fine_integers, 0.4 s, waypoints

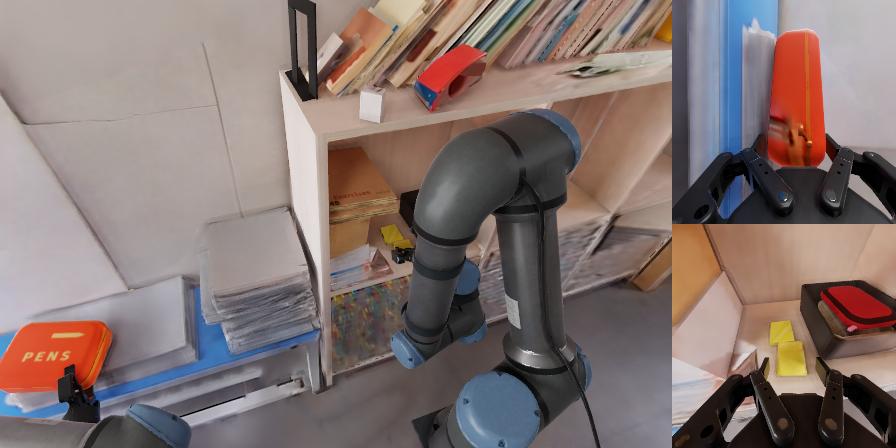R 474 -411 215, 79 -11 -60, -15 -99 0, 71. L 468 506 69, 97 21 -8, 8 2 100, 87. Camera -116 11 993, 68 -23 -70, -32 -95 0
47429,-41070,21525,27525,-2052,13688,7106,46800,50634,6900,11544,14315,13133,8709

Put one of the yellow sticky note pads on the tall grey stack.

50907,-41624,18496,27528,-2063,13721,7121,46783,50641,6872,11544,14317,13130,8760
